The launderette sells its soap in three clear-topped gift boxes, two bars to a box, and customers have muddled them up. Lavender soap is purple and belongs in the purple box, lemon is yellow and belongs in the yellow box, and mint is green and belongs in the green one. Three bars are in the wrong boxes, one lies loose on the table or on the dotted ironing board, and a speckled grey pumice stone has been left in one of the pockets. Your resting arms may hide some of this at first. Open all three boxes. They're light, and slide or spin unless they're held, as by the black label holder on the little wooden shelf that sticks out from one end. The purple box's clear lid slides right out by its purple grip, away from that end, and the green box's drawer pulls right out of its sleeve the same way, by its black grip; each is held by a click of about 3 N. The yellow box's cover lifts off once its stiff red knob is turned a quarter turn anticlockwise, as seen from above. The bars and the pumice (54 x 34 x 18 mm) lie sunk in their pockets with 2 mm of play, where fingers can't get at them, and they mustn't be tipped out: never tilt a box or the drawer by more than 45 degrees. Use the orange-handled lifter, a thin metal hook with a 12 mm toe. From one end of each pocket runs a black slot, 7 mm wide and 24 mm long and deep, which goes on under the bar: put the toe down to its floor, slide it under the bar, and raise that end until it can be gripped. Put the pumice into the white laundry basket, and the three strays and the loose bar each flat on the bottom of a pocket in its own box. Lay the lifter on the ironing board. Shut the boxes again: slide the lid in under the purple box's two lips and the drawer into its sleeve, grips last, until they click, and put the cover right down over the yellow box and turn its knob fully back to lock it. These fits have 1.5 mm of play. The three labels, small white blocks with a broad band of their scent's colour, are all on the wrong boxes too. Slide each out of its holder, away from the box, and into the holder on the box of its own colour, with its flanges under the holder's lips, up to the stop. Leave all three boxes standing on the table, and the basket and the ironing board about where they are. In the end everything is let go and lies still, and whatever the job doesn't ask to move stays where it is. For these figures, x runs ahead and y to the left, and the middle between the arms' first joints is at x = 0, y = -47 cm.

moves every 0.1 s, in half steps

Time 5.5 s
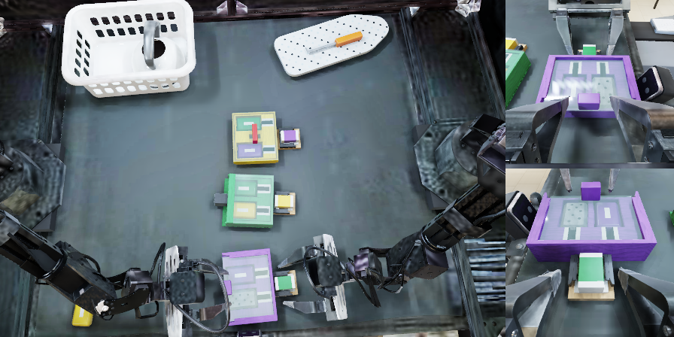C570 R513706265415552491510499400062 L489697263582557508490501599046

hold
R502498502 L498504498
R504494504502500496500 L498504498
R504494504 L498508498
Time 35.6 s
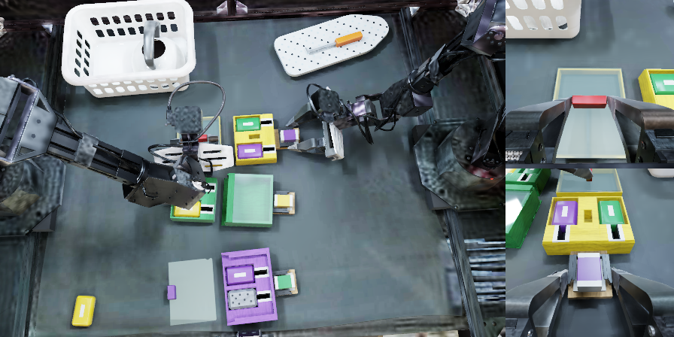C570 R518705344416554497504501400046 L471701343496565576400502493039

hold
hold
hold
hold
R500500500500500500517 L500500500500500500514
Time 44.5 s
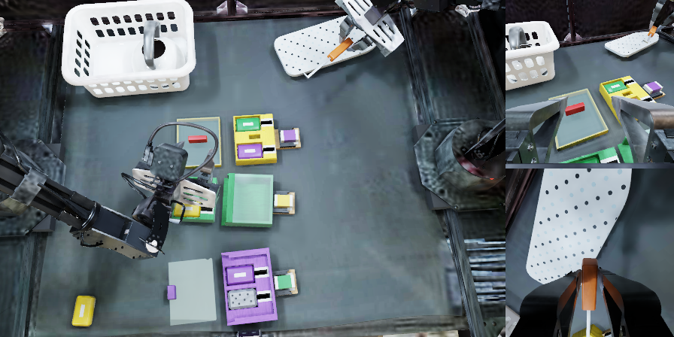C570 R551688392480596518432473568017 L474679328528537588405501530050

R447480424533444522490 L509486465540560495500
R449478426535446520490 L509488463538562495500
R449480424535446520490 L511488461532564494500
R449480424535444520490 L511488457529564492500
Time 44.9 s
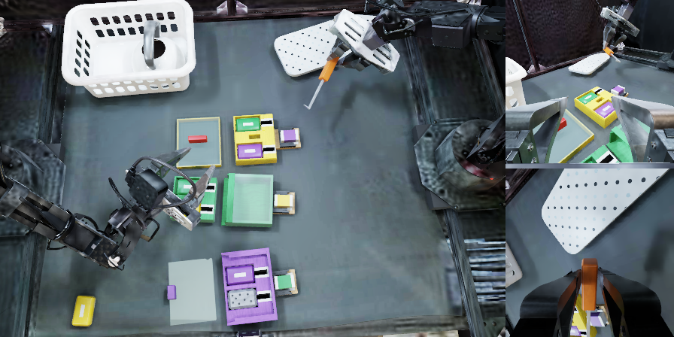C570 R541683377457586527418450529017 L477675320565513575425495566050

R449480422537444521490 L511488451523566492500
R449480424537446521490 L510488447517568489500
R447480422537448519490 L508488444509568489500
R447480420537448519490 L508488442503568488500
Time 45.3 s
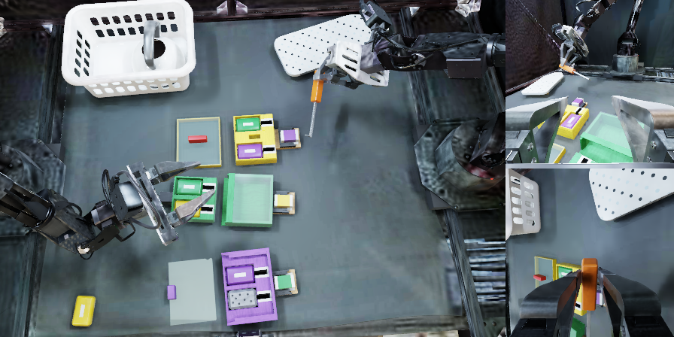C570 R533679365441575528421440494017 L480672310589501546454494589050

R446478416541446519490 L511490451495566490500
R446478416541446521490 L515490455489566491500
R446476414541448521490 L526496468492544495500
R444476412542448523490 L536502478496522500500
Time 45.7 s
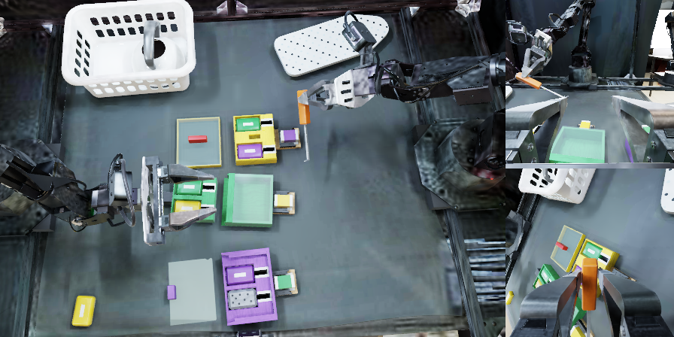C570 R522673349421558522440438449017 L484668300599494509491501600050

R444480410542452523490 L523508488500508504500
R442480408542454523490 L514510499
R442480406544456525490 L505514508
R442478406544458525490 L503512512
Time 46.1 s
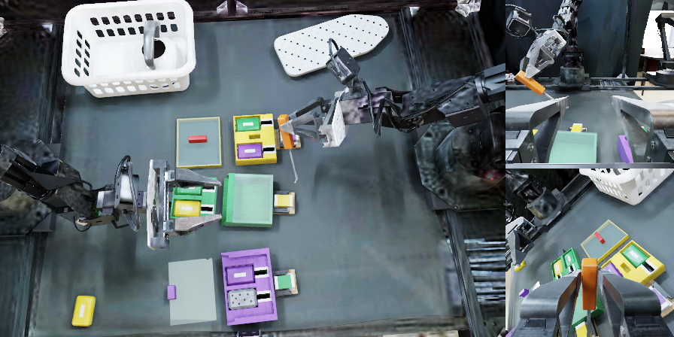C570 R512669333410541510468450420017 L487667298600494505495501600050

R439474399548462529490 L501514512
R435468399548466531490 L501512512
R431466397550470536490 L501512510
R431466399549474538490 L501508508
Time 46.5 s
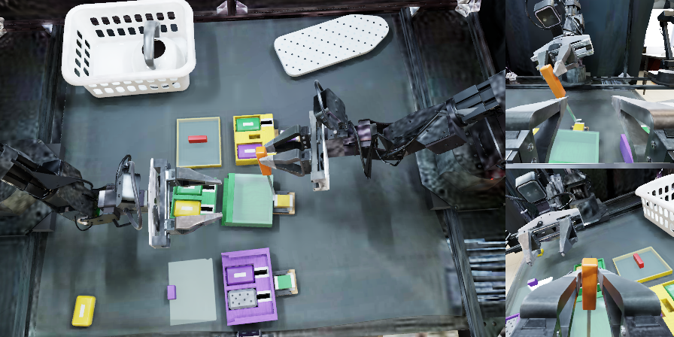C570 R501664315402522500495475403017 L487668299600495506494501600050

R431464397549480542490 L500506504
R433462395547486545490 L500504502
R457474431530492532490
R482486467511498515490
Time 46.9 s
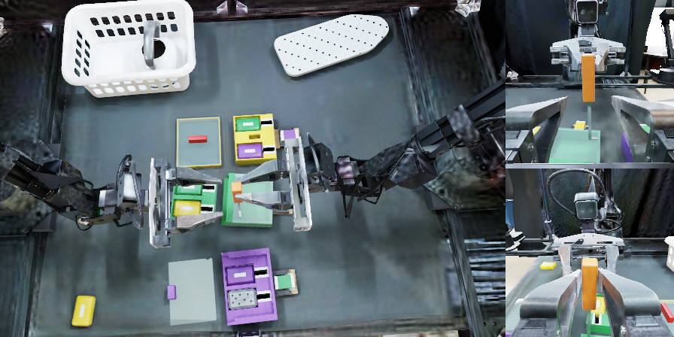C570 R492660300400503493507500400017 L487669299600496506494501600050

R494492498
R496496500
R498496500
hold
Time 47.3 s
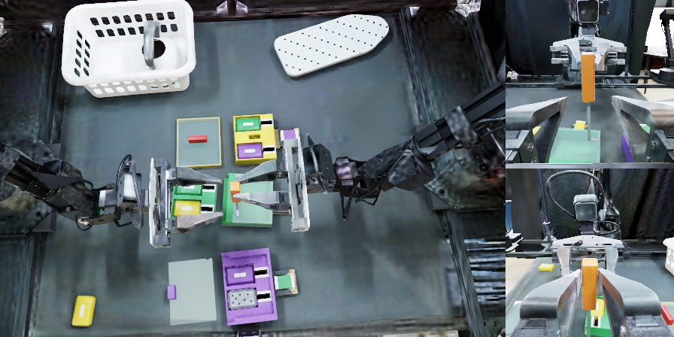C570 R491659300400501495505500400017 L487669299600496506494501600050

hold
hold
hold
hold
L508500503
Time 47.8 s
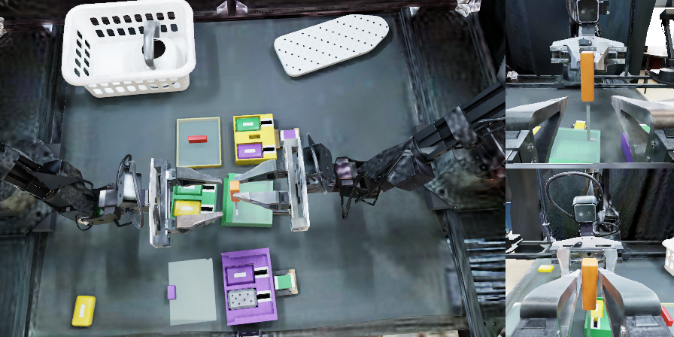C570 R491659300400501495505500400017 L487669299600496506494501600050

L518500505498502500500
L524500506
L526500508
L522500504
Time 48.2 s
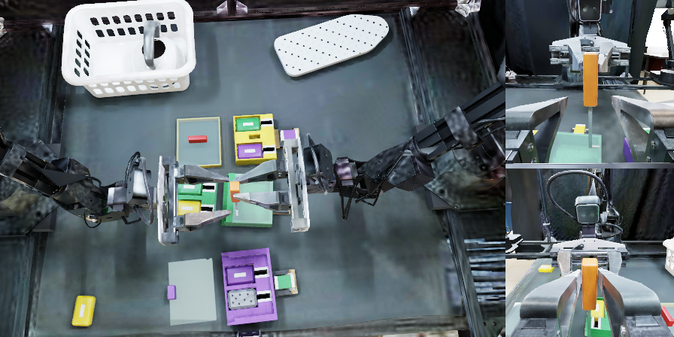C570 R491659300400501495505500400017 L491669300600496506494502600050

L522498502
L520498501
L520498501
L514498499
